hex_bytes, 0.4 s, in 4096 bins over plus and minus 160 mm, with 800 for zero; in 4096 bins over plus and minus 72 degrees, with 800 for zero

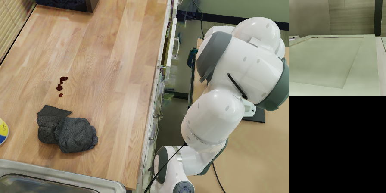R 16 1075 272, -28 90 34, -20 29 -94, 88. Camera 852, 0 84 54, 100 0 0

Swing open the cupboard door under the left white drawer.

8007CA8108047FE7FF000
